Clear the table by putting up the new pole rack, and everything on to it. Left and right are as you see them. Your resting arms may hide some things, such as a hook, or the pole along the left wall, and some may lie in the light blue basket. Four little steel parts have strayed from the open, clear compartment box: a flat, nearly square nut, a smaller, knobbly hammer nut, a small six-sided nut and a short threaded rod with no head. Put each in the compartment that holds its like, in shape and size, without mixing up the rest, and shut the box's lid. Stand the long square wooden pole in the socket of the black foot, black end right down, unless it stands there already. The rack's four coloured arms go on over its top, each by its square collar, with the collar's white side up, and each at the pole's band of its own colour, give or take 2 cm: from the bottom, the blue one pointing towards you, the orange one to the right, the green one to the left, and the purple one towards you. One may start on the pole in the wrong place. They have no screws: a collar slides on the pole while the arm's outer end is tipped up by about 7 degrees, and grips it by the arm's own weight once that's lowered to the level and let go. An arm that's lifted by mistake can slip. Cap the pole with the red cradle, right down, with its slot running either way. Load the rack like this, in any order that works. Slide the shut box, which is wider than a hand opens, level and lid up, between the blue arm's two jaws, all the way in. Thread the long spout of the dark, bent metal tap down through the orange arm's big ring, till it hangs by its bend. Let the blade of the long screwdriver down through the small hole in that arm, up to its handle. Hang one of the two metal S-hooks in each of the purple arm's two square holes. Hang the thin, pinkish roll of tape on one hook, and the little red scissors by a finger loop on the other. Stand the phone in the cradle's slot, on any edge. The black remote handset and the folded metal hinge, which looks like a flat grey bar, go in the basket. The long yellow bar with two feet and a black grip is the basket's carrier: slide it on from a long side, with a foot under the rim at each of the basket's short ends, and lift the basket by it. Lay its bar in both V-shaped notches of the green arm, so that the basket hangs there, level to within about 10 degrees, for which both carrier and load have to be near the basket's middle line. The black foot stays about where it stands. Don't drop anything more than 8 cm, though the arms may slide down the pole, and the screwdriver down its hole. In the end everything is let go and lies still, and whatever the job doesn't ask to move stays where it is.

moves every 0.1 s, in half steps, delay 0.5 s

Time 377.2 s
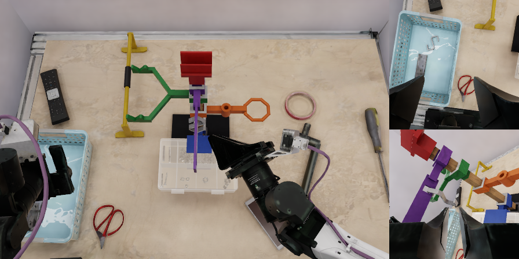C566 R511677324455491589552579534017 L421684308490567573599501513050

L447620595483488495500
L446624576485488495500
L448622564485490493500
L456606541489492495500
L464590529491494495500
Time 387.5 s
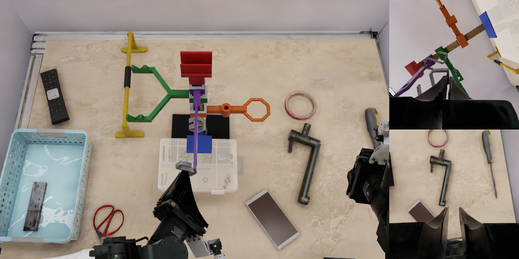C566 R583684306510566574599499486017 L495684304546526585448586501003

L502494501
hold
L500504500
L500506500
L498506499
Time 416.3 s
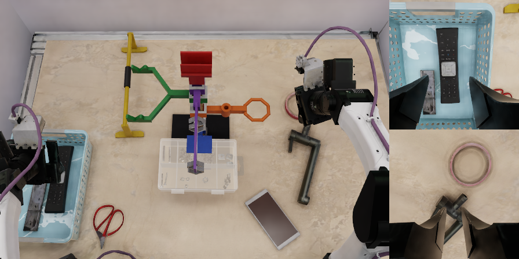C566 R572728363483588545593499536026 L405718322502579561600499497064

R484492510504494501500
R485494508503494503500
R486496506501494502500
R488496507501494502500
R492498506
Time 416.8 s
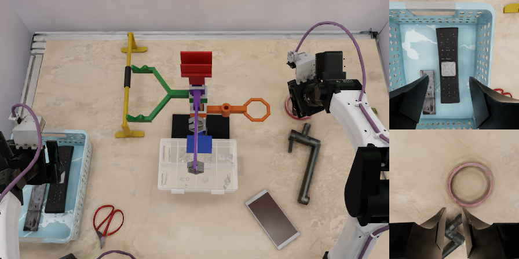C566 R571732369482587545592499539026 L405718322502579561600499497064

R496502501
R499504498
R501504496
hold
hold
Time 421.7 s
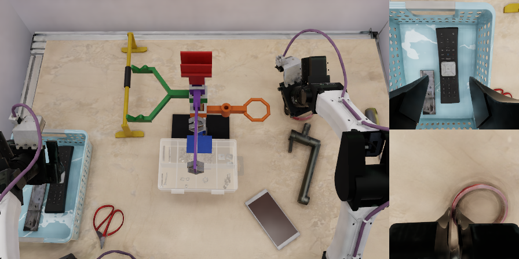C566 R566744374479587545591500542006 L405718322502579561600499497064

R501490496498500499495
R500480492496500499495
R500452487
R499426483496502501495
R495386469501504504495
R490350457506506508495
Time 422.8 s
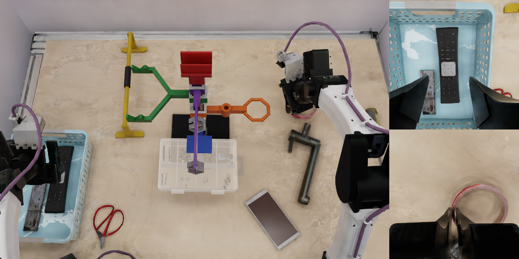C566 R566734371479588542591502541006 L405718322502579561600499497064

R444374381515518548495
R422386385519520568495
R403388398527520583495
R389398417531516597495
R382402435535510605495
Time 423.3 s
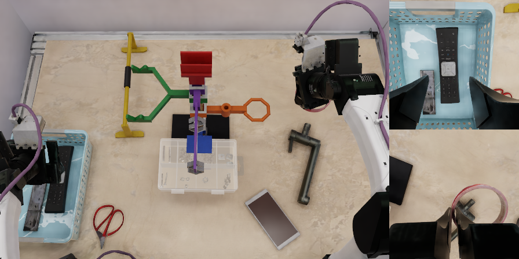C566 R562697358473578556593506536006 L405718322502579561600499497064

R386412435530498609495
R395418427526488610495
R410424404522476609495
R420426382521466604495
R435432412520464587495
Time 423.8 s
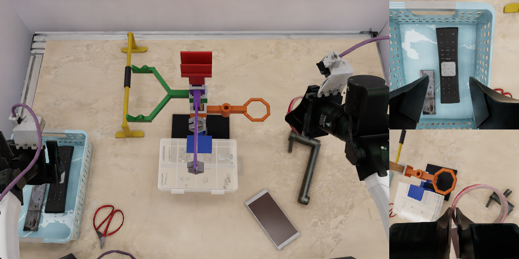C566 R547678335451551571586541530006 L405718322502579561600499497064

R445438448519466570495
R453448475516468557495
R460470482510468549495
R461488503509474538495
R463488525512480531495
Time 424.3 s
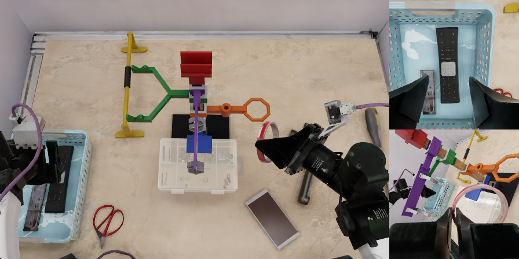C566 R530672315426507567545579542006 L405718322502579561600499497064

R464488543515484525495
R467498548514486523495
R460508549513488520495
R453512546513490520495
R450498527514494517495
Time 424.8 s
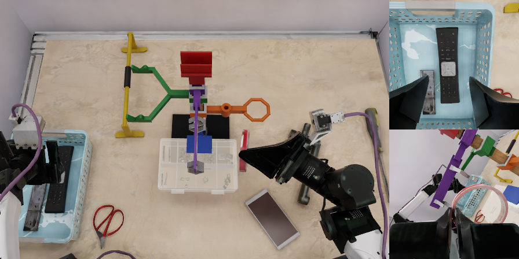C566 R522670315416485553515587548006 L405718322502579561600499497064

R457490512513498512495
R476474503514502510495
R492468506514506510495
R502478513510510509495
R504488514507510506495
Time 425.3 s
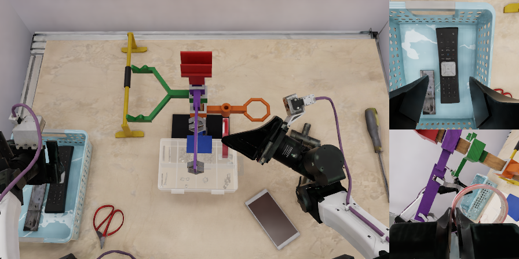C566 R513680326413482545505590544006 L405718322502579561600499497064

R503492511505508506495
R503494511505508506495
R502494509503508505495
R502496507503506503495
hold
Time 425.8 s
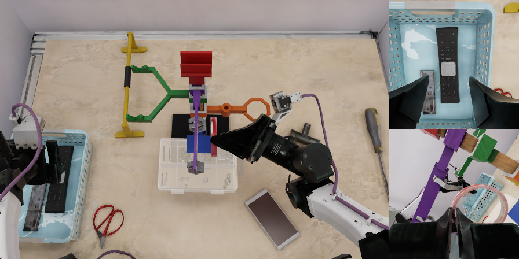C566 R509677325412478542501588548006 L405718322502579561600499497064

hold
R501504498
R501506498
R501506498
R499506498
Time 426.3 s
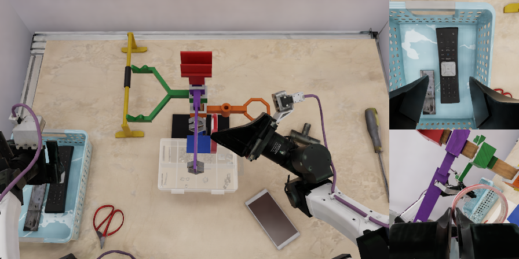C566 R509676326414475545501587550006 L405718322502579561600499497064

R501506498
R501506498
R501506498
R492506500
R485508502
R477506501
R474506505
R473500507
R474496511
R476494512
R478492512
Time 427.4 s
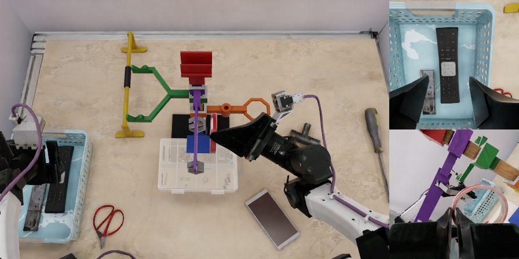C566 R508677326414475544501587550006 L405718322502579561600499497064

R486490512
R492490512
R496490513
R497490511
R495490511
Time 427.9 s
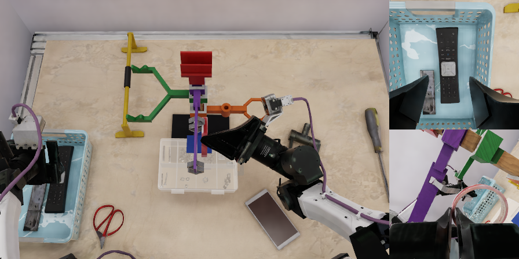C566 R503678325414476544501587549006 L405718322502579561600499497064

R495490511
R495492509
R496496505
hold
hold
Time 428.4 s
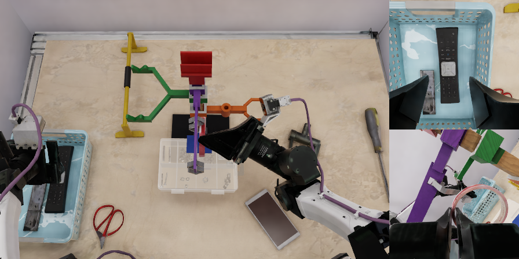C566 R503678325414476545501587550006 L405718322502579561600499497064

hold
R498504499
R494506500
R492512500
R490512499
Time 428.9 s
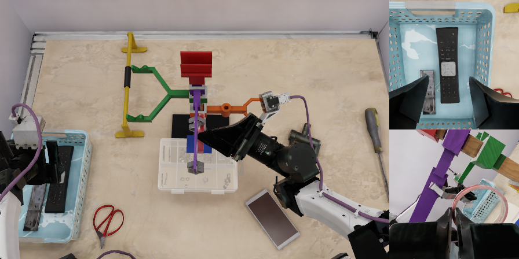C566 R502677326414476545502587550006 L405718322502579561600499497064

R492510500
R492506498505500504495
R497498497507500504495
R499498496505500504495
R502498494
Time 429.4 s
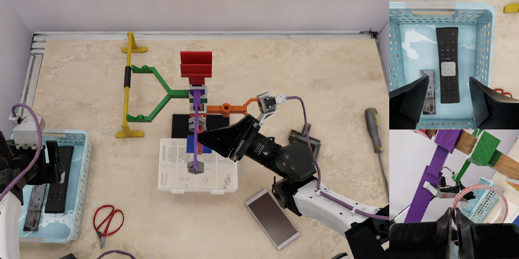C566 R501680327414478546503588548006 L405718322502579561600499497064

R502498494
R504498495
R504498495
R504498495
R504498495
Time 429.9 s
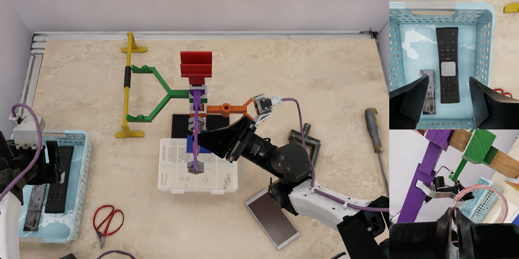C566 R500681327414477546502587549006 L405718322502579561600499497064

R503502497
R503504497
R501506498
R501506498
hold
hold
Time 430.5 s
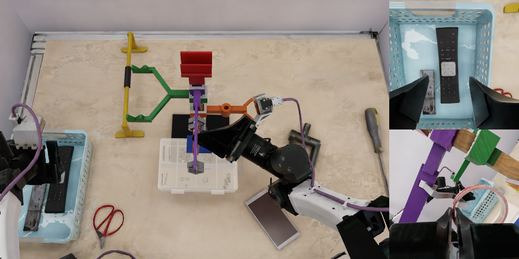C566 R500680327414475545501586550006 L405718322502579561600499497064

hold
hold
hold
R500500500500500500521
R500500500500500500521
R500500500500500500519
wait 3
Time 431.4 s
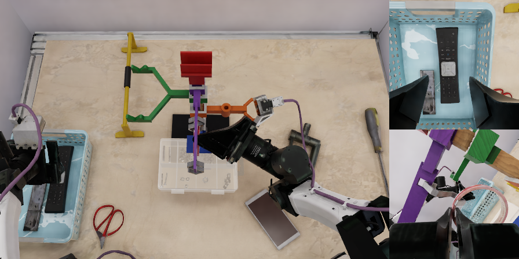C566 R500681326414475545501587550006 L405718322502579561600499497064

hold
R507500496500498500500
R517502493501496498500
R538504486
R556500481502494501500
R571492479
R575480474505494504500
R559476476505496504500
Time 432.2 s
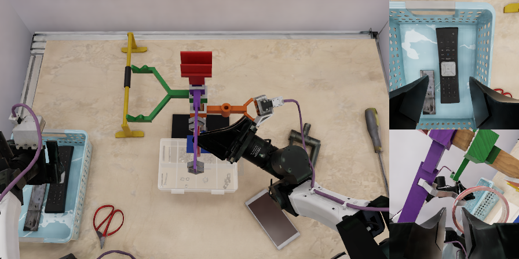C566 R500682326414476545502587550026 L405718322502579561600499497064

R546478480505496504500
R524482484503496503500
R512488489
R505488489
R505486491
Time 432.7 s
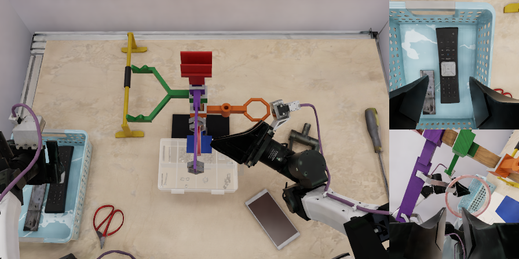C566 R512685325414478546504587548026 L405718322502579561600499497064

R504486493
R504486493
R504488495
R503492497
R502496499
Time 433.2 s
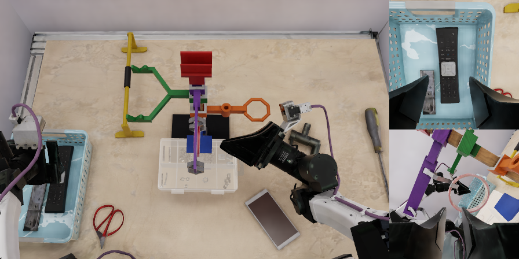C566 R515684324414477545503587549026 L405718322502579561600499497064

hold
hold
hold
hold
hold
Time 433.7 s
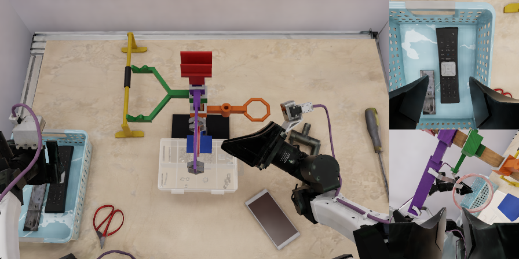C566 R515682323414476544502587550026 L405718322502579561600499497064

L514500494493496496460
L527502487486494492460
L553498476475492486466
L574490468466490481493
L601478457455488482500
L617476445446486484500
L633498427438484490500
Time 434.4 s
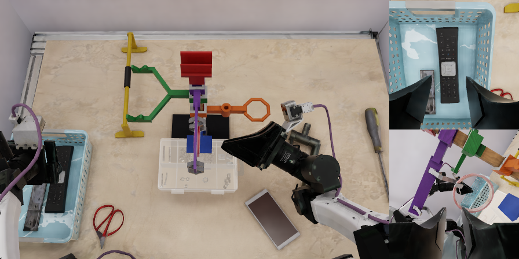C566 R515682323414476544501587550026 L406719321502580560600499498026

L635520411432482496500
L619548402436482506500
L600560405442484512500
L567562416457484518500
L545566420464486523500
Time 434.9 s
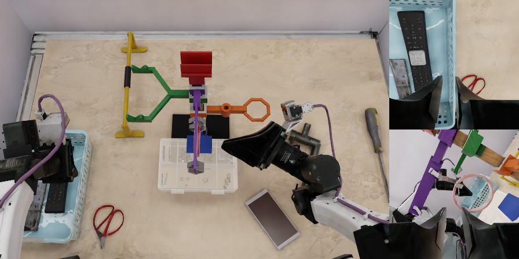C566 R515682323414476544501587550026 L426717317511591539599489497019

L519554429473490521500
L506540443480494519500
L496520465488494513500
L493510481493494510500
L491506487495494509500
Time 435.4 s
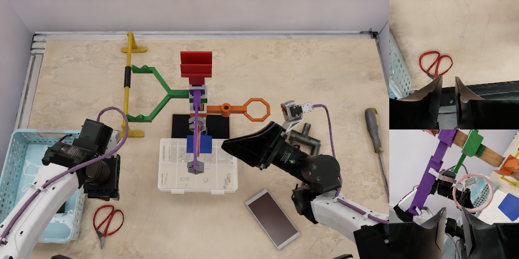C566 R515682323414476544501587550026 L449728301508599508600492499019

L489504488496496507500
L489504488496498507500
L489504488496498507500
L491504487496498507500
L493502488496498505500
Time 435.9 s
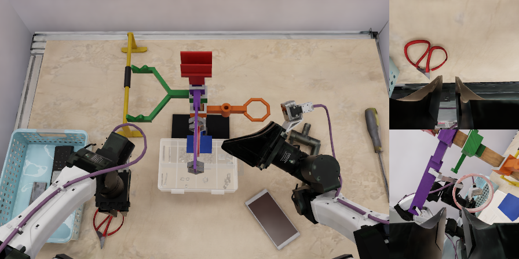C566 R515682323414476544501587550026 L451732296502600501600498501019

L495502490
L495500494
L497500495
hold
hold
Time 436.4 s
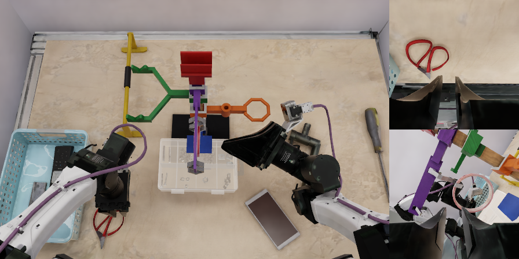C566 R515682323414476544501587550026 L450732295500600501600500502019

hold
hold
hold
L503508505501502498500
L505518510503502497500
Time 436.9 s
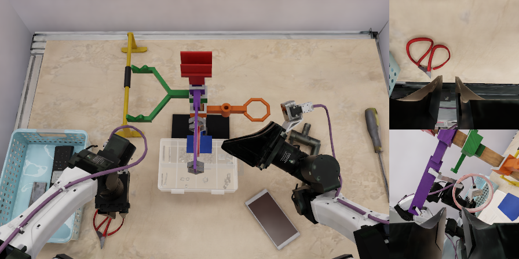C566 R515682323414476544501587550026 L450733295499600500600501503019

L505540512505502497500
L505558512505504497500
L506562514506504495500
L507560519506504495500
L507546519507504496500
L507536517506504495500
L508520515506504495500
L507510517506504495500
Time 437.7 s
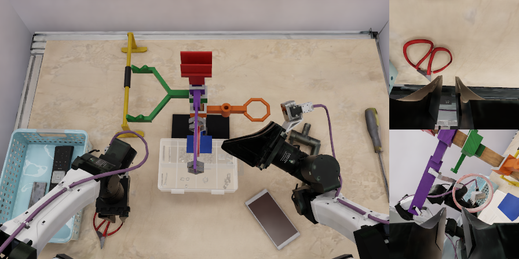C566 R515682323414476544502587550026 L448740292497600497600503502019

L508504515506504495500
L507502512506504495500
L505502512505504497500
L505502510505504497500
L505502510
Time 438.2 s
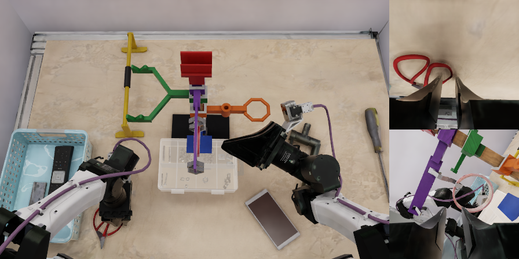C566 R515682323414476544502587550026 L449746292497600497600503502019

L504502507
hold
hold
hold
L502500501501500498481
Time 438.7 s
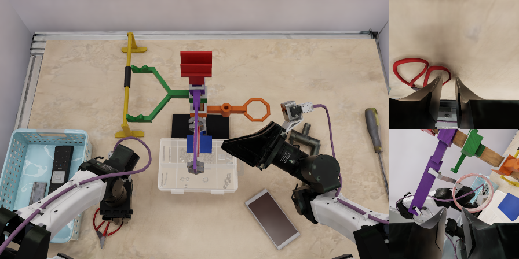C566 R515682323414476544502587550026 L449746294498600499600502501019

L502500501501500498481
L500500500500500500489
L499500498500500500494
L499500498500500500494
L498500499500500500495
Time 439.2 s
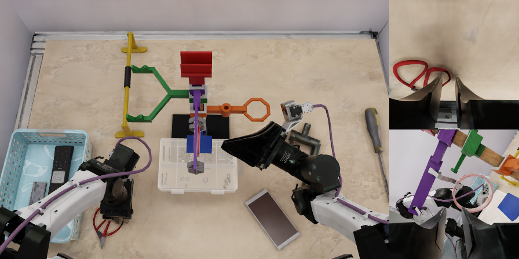C566 R515682323414476544502587550026 L449746294499600499600501501012

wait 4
L497486491496500501495
L494474484493498502495
L505442485495500494495
L514410488500500485495
L548380493517504457495
L575364495531506430495
L585362480538514413495
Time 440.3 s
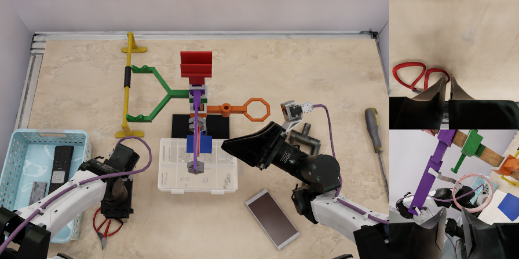C566 R515682323414476544502587550026 L449746294499600499600501500006

L586366465543520406495
L582374456544532409495
L582378456550540411495
L588366476557548413495
L590358493567554416495
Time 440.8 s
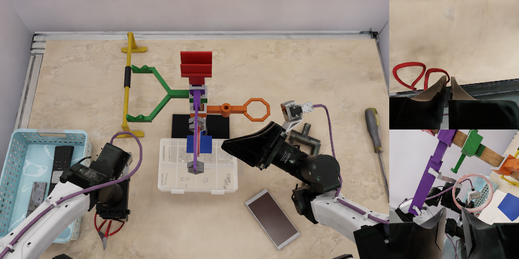C566 R515682323414476544502587550026 L456728293523596513597478496006

L590350512574560420495
L589348524580562422495
L583350529586566428495
L576350531591570433495
L561364525592570444495
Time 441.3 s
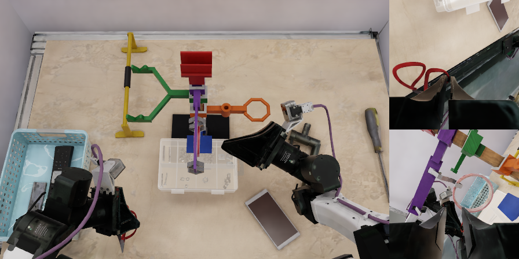C566 R515682323414476544502587550026 L467708286569565532572440466006

L545382516593568453495
L536410505582556464495
L533430495571548471495
L535448488551534482495
L538464486533522489495
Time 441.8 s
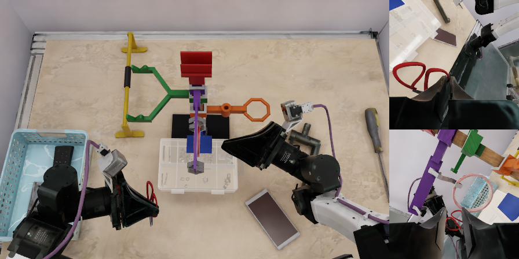C566 R515682323414476544502587550026 L481689292595521521530442424006

L530474484519514493495
L517476493514508494495
L506478502512502495495
L503480503509502497495
L503482503507502498495
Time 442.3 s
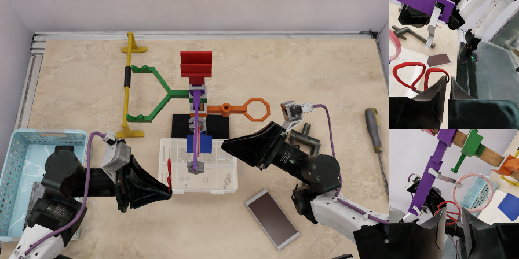C566 R515682323414476544502587550026 L487681294600503501502465406006

L503482503507502498495
L503482503507502498495
L504482501507502496495
L502480501507500496495
L502484501505500497495
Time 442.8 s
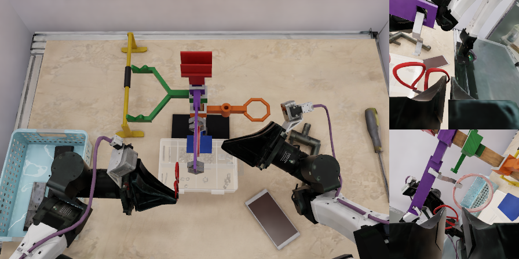C566 R515682323414476544502587550026 L489681293600502498499468405006

L500488500
L501494498
hold
L499504498
L499504498
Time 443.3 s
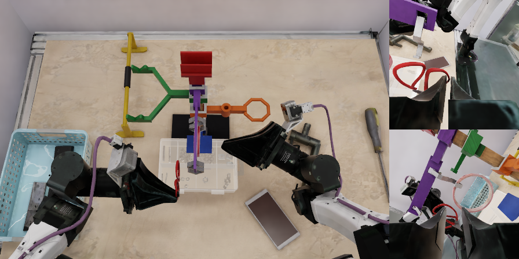C566 R515682323414476544502587550026 L489679293600501498498471404006

L499504498
L499504498
L499504498
L499504498
L498504499
L500506500
L500506500
L500506500
L500504500
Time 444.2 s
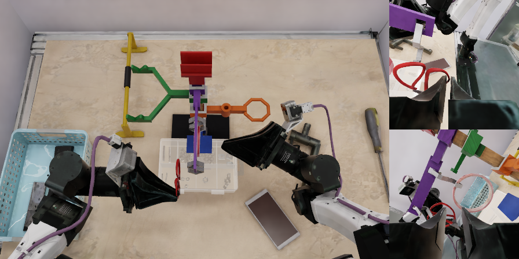C566 R515682323414476544502587550026 L489678293600500498498472404006

L500504500
L500504500
hold
hold
L506504502504500501495
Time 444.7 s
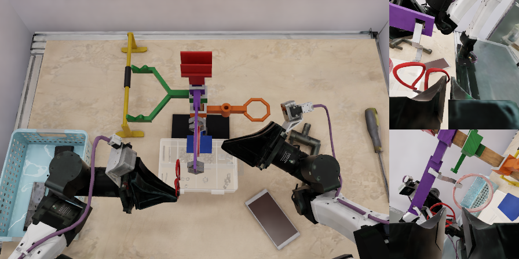C566 R515682323414476544502587550026 L489678293600500498498471404006

L510506501508498502495
L516506501510498503495
L522504502512498502495
L525500506512498502495
L527498508511498499495
L524498509506498500495
L522496511506498500495
L516490511509498498495
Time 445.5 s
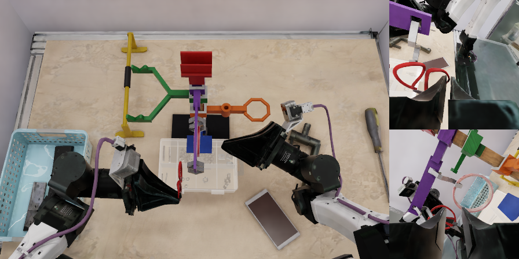C566 R515682323414476544502587550026 L491679292600502497497472404006

L511486512509498497495
L507484511511498497495
L505482510512498495495
L505482510512498495495
L503482509512500495495
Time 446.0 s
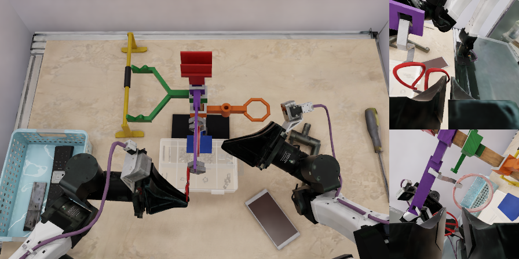C566 R515682323414476544502587550026 L495681291600503496497471404006

L504482507509500497495
L505484506509500497495
L503486503507500498495
L502492501
hold
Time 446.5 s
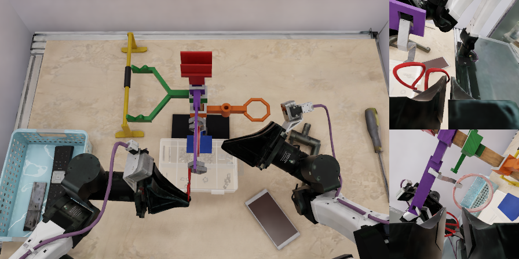C566 R515682323414476544502587550026 L495681292600503497498472404006

hold
hold
hold
L502506501
L506510502498500499495
